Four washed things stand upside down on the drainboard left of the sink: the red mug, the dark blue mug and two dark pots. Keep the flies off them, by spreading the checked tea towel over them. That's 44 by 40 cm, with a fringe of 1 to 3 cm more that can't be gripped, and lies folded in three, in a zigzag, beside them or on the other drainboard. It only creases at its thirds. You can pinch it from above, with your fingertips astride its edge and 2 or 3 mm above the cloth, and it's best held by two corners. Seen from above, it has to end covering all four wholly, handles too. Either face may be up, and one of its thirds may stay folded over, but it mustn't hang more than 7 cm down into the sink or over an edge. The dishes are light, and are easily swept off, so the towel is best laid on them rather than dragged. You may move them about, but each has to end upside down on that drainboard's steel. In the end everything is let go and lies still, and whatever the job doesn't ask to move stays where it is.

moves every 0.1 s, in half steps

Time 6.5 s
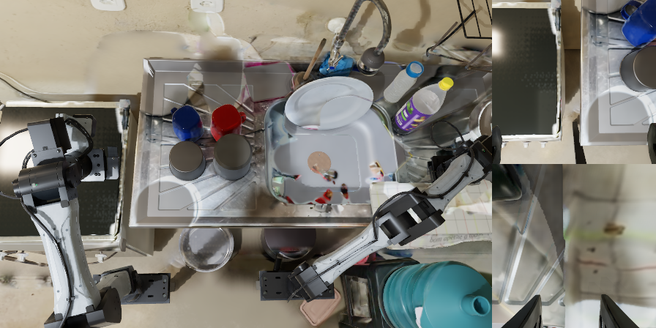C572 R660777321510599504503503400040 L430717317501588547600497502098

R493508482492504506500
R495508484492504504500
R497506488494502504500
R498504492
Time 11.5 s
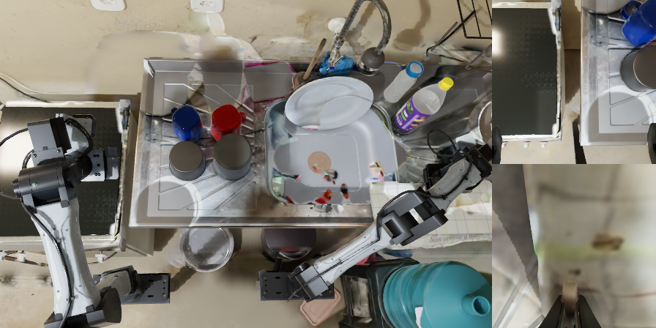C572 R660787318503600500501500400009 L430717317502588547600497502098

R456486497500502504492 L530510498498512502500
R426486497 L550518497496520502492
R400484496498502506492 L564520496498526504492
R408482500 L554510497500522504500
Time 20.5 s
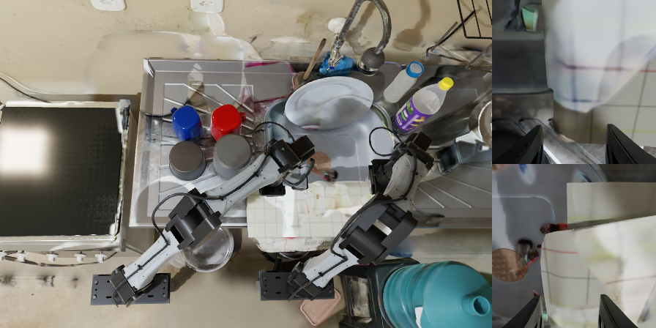C572 R614776317500600500501500400039 L536777317500600499502499400043

L496504498
hold
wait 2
R500518500 L500518498
R500532498 L500534498
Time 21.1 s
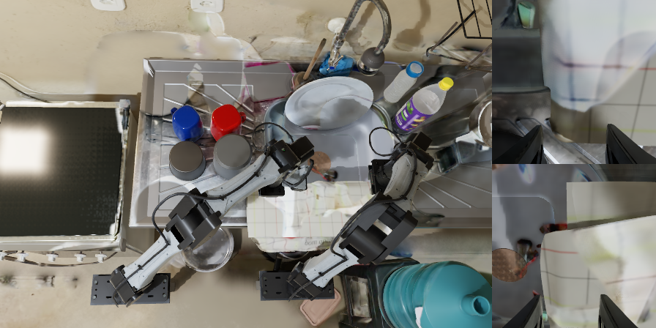C572 R614777317499600500501500400039 L535779316498600498502498400043

R500534498 L502530500
R500542498 L512526507504500494500
R500542498 L521520513507500490500
R500542498 L521522513507500490500
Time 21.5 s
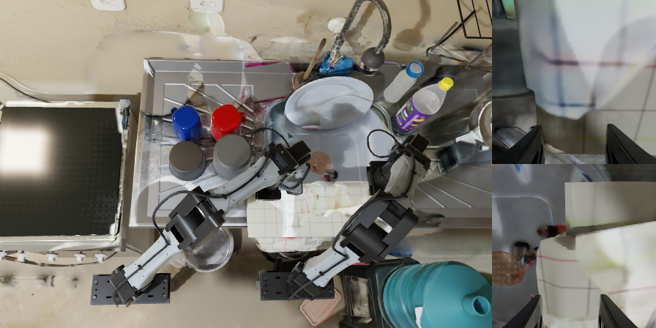C572 R613781317499600499501499400039 L533784314495600496502496400043

R502538498 L521516511507500490500
R502534498 L523510513507500490500
R502532500 L523508515507500490500
R500530498 L523506513507500490500
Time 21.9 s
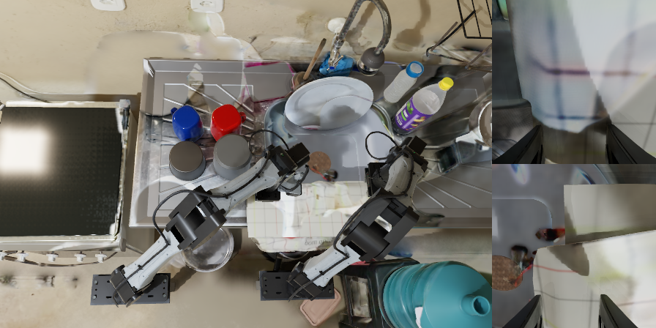C572 R614784317499600499501499400039 L533787315495600496501496400043

R500530498 L519510513507500492500
R498530496 L519514511505500492500
R498526496 L519510511505500492500
R498522496 L519508511505500492500
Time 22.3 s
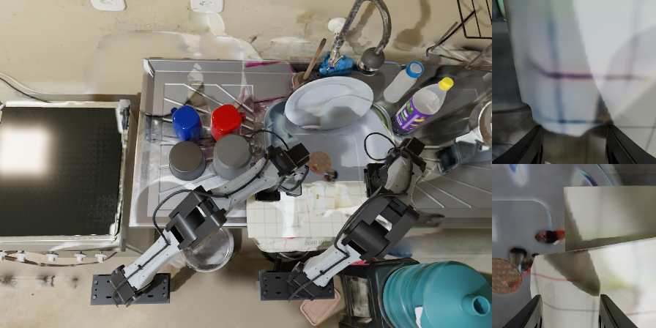C572 R614786317499600499501499400039 L534787315496600496501496400043

R498518496500500498492 L517508511505500492489
R498518496500500498492 L517508511505500492489
R498514496 L517508511505500492494
R502506500 L515508513505498492500
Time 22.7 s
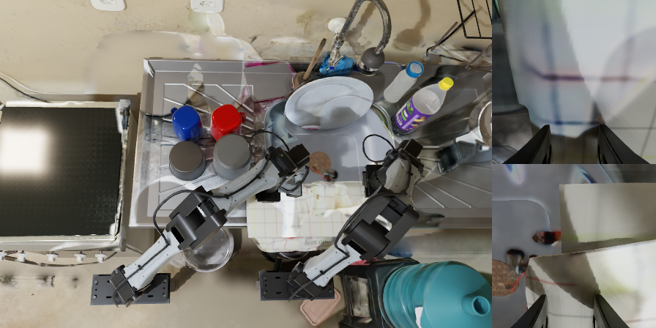C572 R613788316499600500501500400032 L534788314496600496501496400032

L515508513505498492500
L515508513505498492500
R500502500500500500491 L515508513505498492491
R498502498500500500491 L515508513505498492491
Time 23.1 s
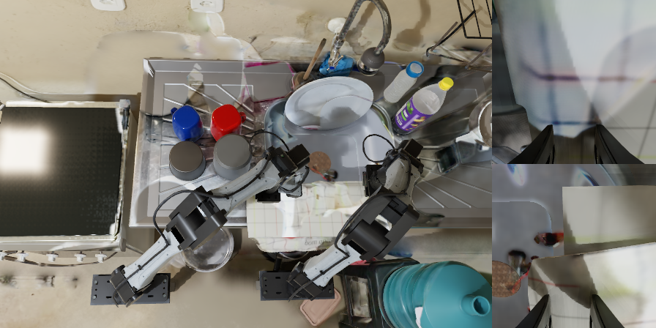C572 R613788316500600500501500400026 L534787314496600496501496400026

R498502498498500500495 L515508517507498492495
L513508513505498492500
L513508513506498494500
L513508513505498492500
R500498498498500500490 L513508513505498492489
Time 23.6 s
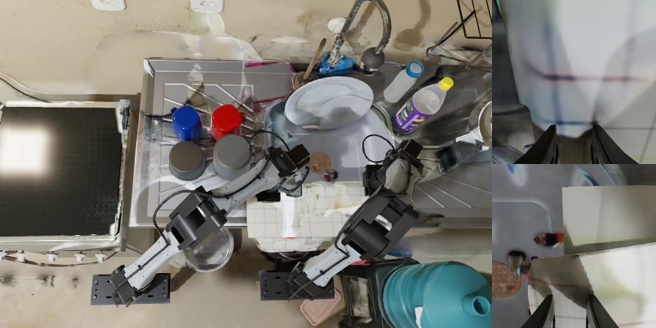C572 R613788316500600500501500400021 L534788314495600497501497400022

R500498498498500500490 L515508511505498492489
R500498498498500500494 L515508509503498492494
L514508507501498492500
L512506505500498492500
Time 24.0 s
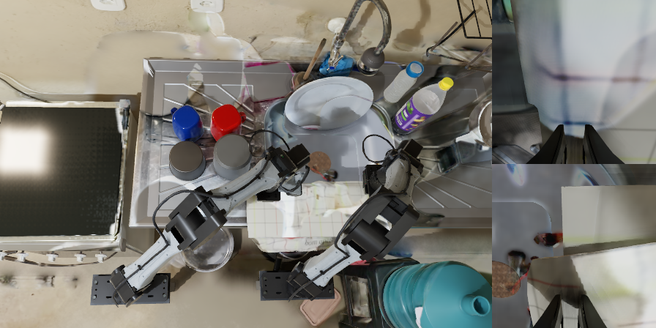C572 R613788316500600500501500400013 L534788315496600499501499400014

L512506505500498492500
R500498498500500500487 L512506503500498494486
R500498498500500500487 L512506505500498494486
R500498500500500500492 L514508503500498492493
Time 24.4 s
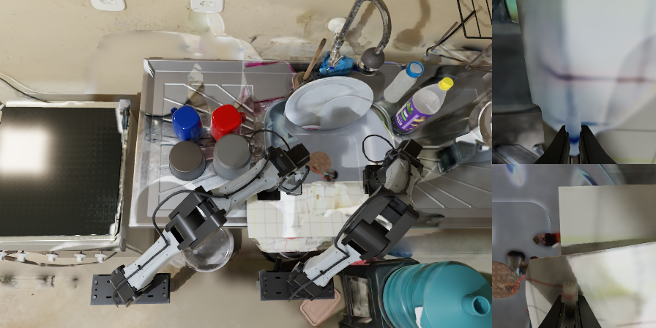C572 R613788316500600500501500400009 L534788316496600500501500400009

R500498500500500500492 L514508503500498492493
R500498500500500500492 L512506501500498494493
L512506501500498494493
L512506501500498494493
L512506501500498494493
L512506501500500494493
L512506501500500494493
L512506501500498494493
L512506501500498494493
L512506501500498494493
L512506501500498494493
L512506501500500494493
L512506501500500494493
L512506501500498494493
L512506501500498494493
R498474498 L508480500
R498450498500500502492 L504454498
R482428495 L490428495500500496493
R467414492502500504492 L476402494
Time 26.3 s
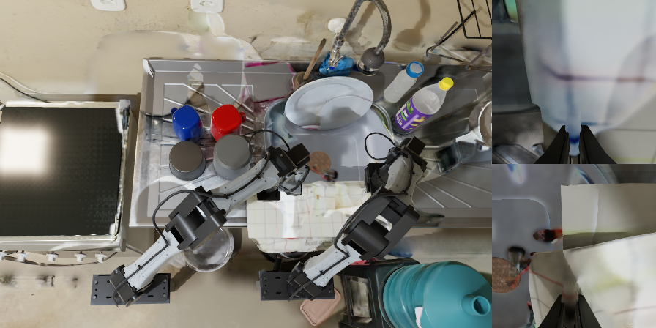C572 R613784316498600498501498400009 L534787315495600499501499400009

R445414487504502504492 L451386489502500498493
R427414488508500503492 L435372490506500498493
R427428492508500503492 L435378492508498496493
R415450493508502505492 L422398497508500498493
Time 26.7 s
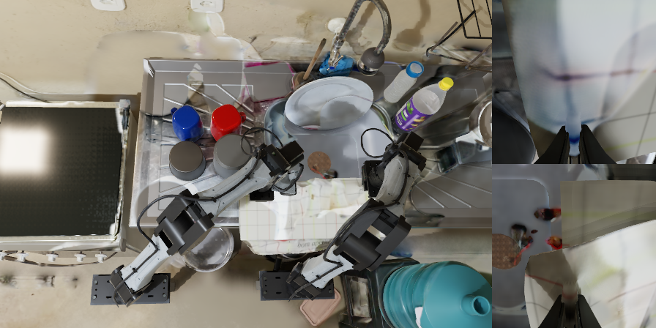C572 R606773315500600499503499400009 L527777313496600498502498400009

R403470490504504508492 L412422497506502500493
R401478490504506508492 L410436500506502500493
R402478496508506505492 L410440508510504497493
R404478500510508503492 L413440511512504493493
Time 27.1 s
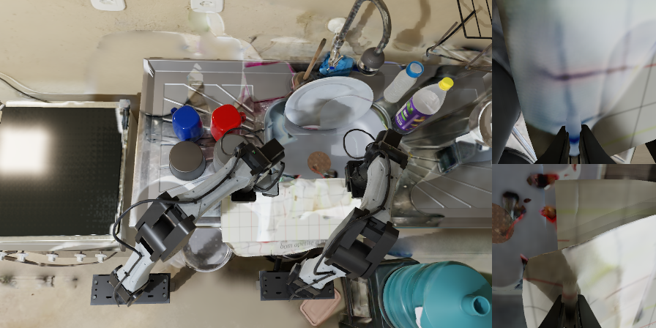C572 R593771313498600497504497400009 L513773311493600496503496400009

R408482500510508503492 L417444511514506493493
R406484500510508503492 L415446513514506493493
R404486498510508503492 L413450513514506495493
R408488498510508503492 L417452513514506495493
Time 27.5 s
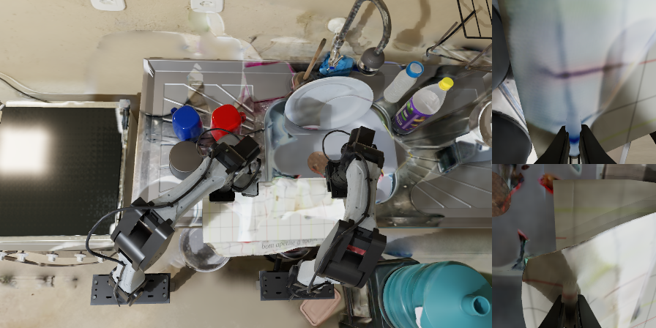C572 R579769313499600498505498400009 L499771310494600495503495400009

R406486500510510505492 L415454513514506495493
R406488498508510505492 L415454513516506495493
R410490498508510505492 L417454513516506495493
R407488494508510505492 L415454513516506495493
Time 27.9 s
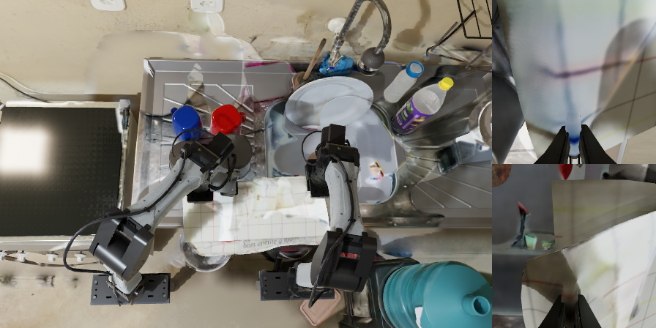C572 R565768313499600499505499400009 L486770310495600496504496400009

R407486492508510505492 L415454511516508495493
R409486490508510505492 L416458509514508497493
R415474481510510505492 L422446501518508497493
R420464471510512505492 L425438493520508497493
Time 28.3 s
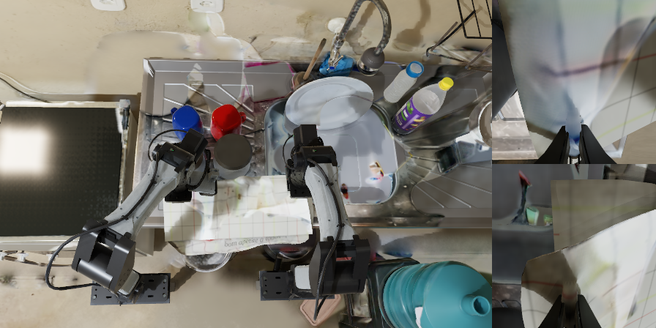C572 R552766313500600502505502400009 L472767309495600498504498400009

R430458466510510505492 L435432486520508495493
R437434456514510505492 L442412474524506495493
R443414447518508503492 L447398459524506495493
R451384457526506504492 L457376461530504494493
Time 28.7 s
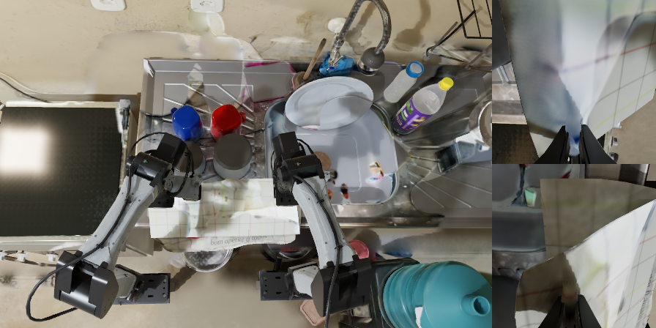C572 R543757307502600507504507400009 L463757306496600507502507400009

R458362473532506504492 L464362470534502494493
R472356500536506506492 L476350499538502494493
R479360519538506506492 L483340521542502495493
R485368545539504508492 L489346545542502495493
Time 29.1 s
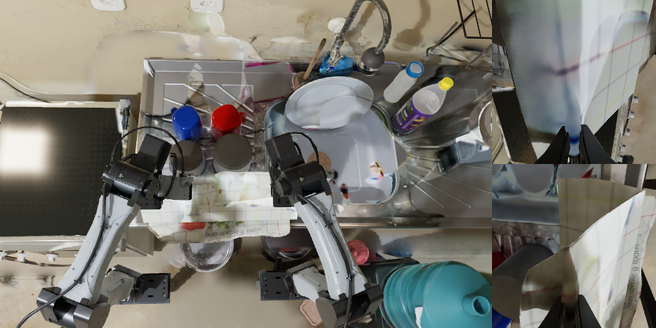C572 R539735307503597524503524403009 L460738307497597523501523403009

R486374563539502508492 L490356557540502498493
R485390585535500508492 L491370577536500498493
R486404601532500506492 L493384589534500498493
R487438575524498506492 L494416563526500498493
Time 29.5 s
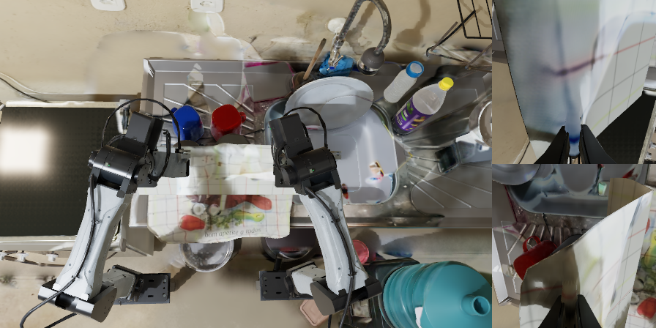C572 R539719319504592538500538408009 L459722320497593538501538407009

R487464545516494505492 L496442528518502497493
R487480519512494505492 L496460502514502497493
R487482515512494507492 L494462498512500497493
R487484515510494507492 L494462498512500495493
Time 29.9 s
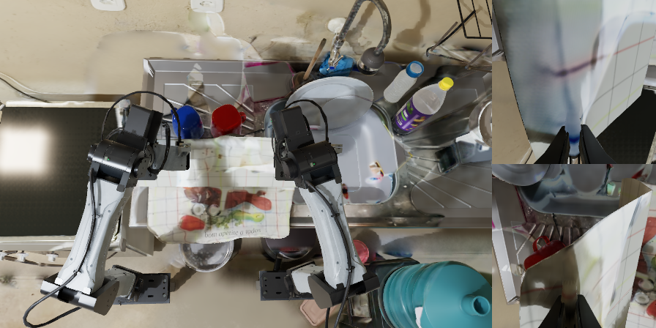C572 R539717321504592539500539408009 L459720322497592539500539408009

R487484515510494507492 L494462498512500495493
R487484515510494505492 L496468496510500497493
R489486513510494505492 L498478496508500498493
R493488510508496505492 L500482496506498496493
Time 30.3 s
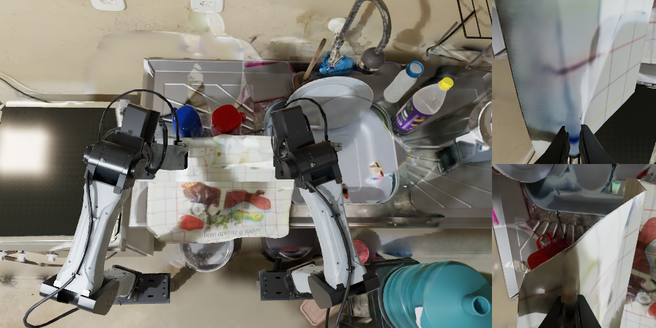C572 R538716322502591542502542409009 L459717322498591541500541409009

R493490508506498506492 L500486496506498496493
R494492502504500504492 L502486498506500498493
R494494500 L504490498
R496494500 L504494500
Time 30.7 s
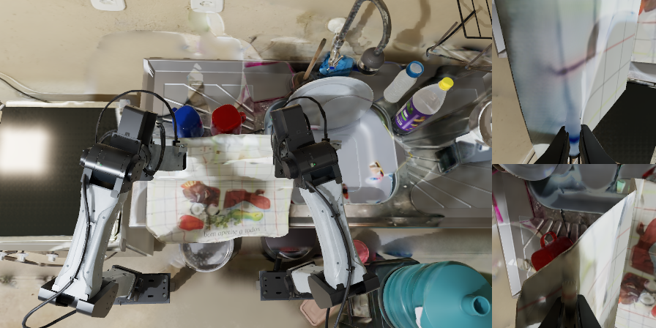C572 R538716323502590543502543410009 L458716321498590543501543410009

R496496498
R498496498
R498498498
R498498498
R498498498
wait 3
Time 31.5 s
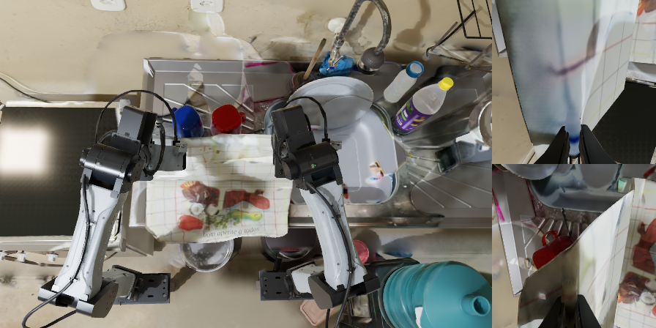C572 R538716323501590544502544410009 L458716321498590543501543410009

hold
hold
R498476536506500502492 L500476540508500498493
R497452574514498501492 L499452576516498499493
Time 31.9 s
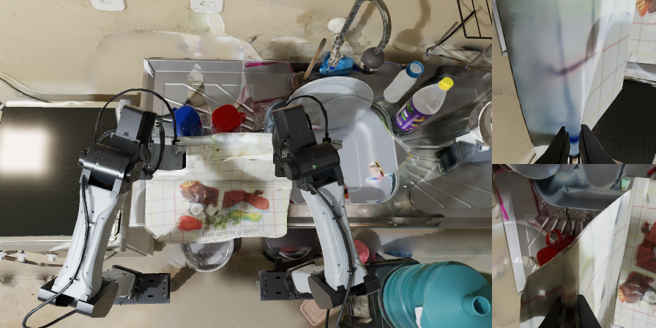C572 R537712325500588547501547412009 L458712323497588547501547412009

R496448596516498501492 L502448600518500499493
R496476600508498498492 L506472602510502497493
R498496590504500496492 L508494592504502498493
R497504588504498498492 L508504592504502498493
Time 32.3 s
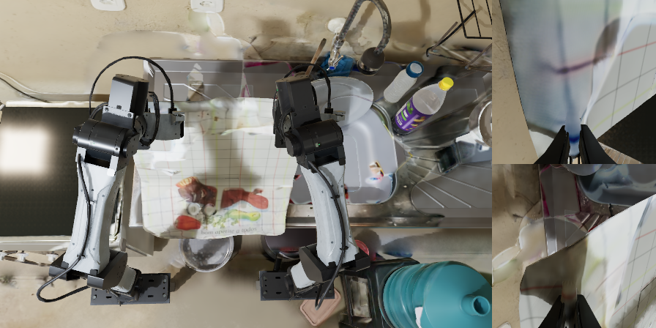C572 R536703340499582557500557418009 L457703339497582557501557418008

R500512590504498498492 L510512594506504498493
R498516594506498498492 L510516596506504498493
R496530600506500496492 L508530602506504498493
R496542602506500496492 L507544608506504498493
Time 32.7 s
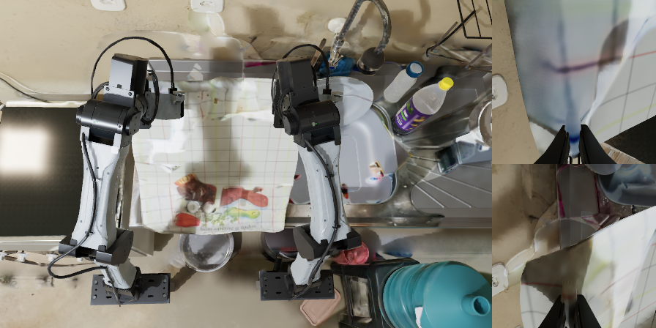C572 R536703352499580560500560420009 L456703350497580560501560420008

R498548602 L509552606504504498493
R498558602 L509560606
R498566600 L508568604
R498570594 L508574598
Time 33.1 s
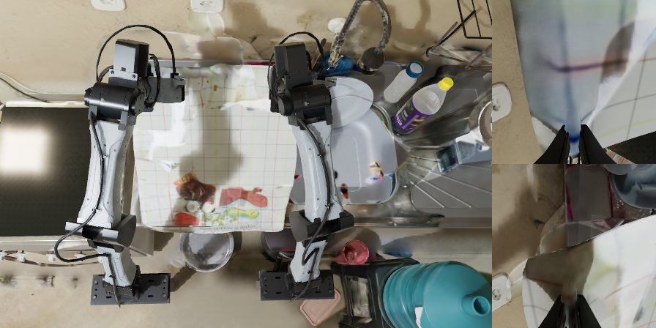C572 R536710363499579561500561421009 L456709363497579561501561421008

R500580592498500498492 L510582592498504498493
R502594590494500496492 L509594588492504499493
R501602586492500497492 L509604584490504499493
R501604580492500497492 L509608578490504497493
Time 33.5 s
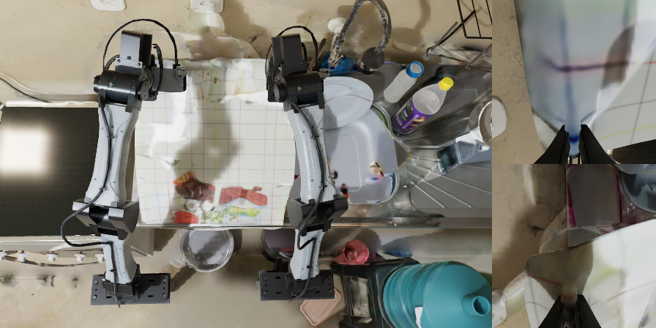C572 R536720374499581559500559419009 L456720374497580560501560420008

R503602576492500497492 L508604572490504497493
R502604570492500497492 L508604564490502499493
R504616564488502495492 L508618560486502499493
R506620560486502495492 L507624556484502499493
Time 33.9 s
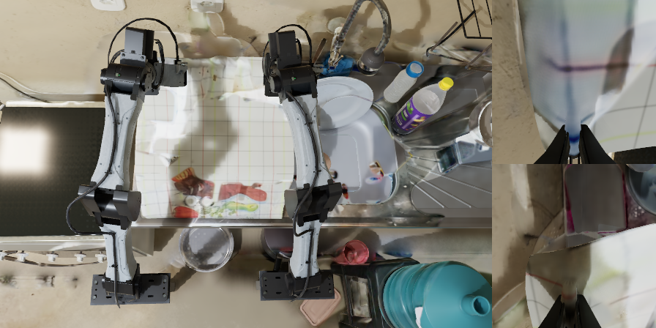C572 R535730382499582557500557418009 L455730381498582558501558418008

R505616552486502495492 L507618550484502499493
R507620548484500495492 L507624544482502499493
R507612542486500495492 L506618540484502499493
R506600536488500497492 L506604532486502499493
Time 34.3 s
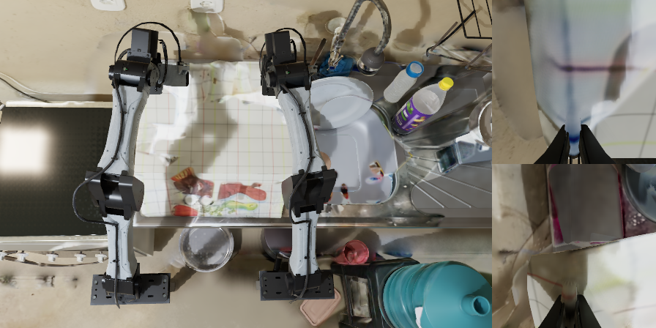C572 R535743387499585552500552415009 L455743387498585553501553415008

R506592528488500495492 L507596524484502499493
R507586520486500495492 L507592516484502499493
R507586516486500495492 L507588512484502499493
R507582512486500495492 L506584506484502499493
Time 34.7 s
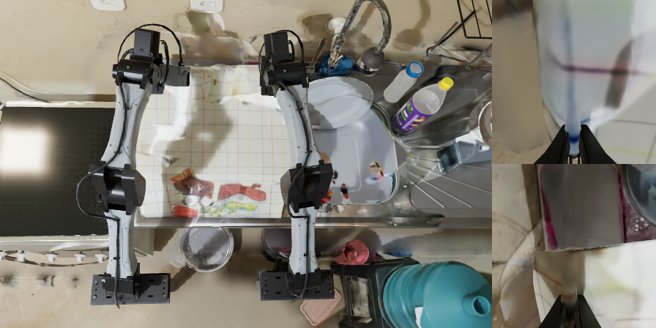C572 R535749390498587550500550413009 L455749389498586551501551414008

R507574510486500495492 L506582506484502499493
R506574506486500495492 L506582504484502499493
R506576506486500495492 L506584502484502499493
R508574501486500493492 L508582501484502499493
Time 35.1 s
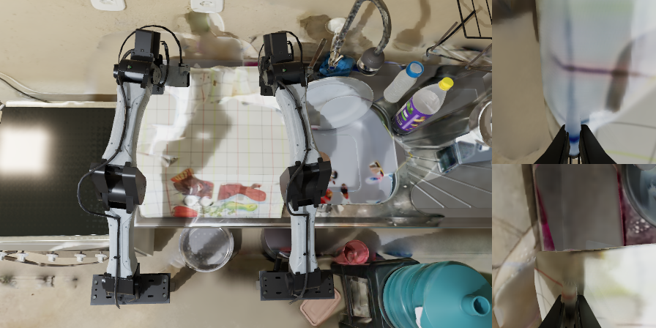C572 R535752391498587549500549413009 L455751390498587550501550413008

R508576501486500493492 L508582500484502499493
R508580501486500493492 L508586500482502499493
R508578501486500493492 L508584498482502499493
R508578500484502493492 L508580498482502499493
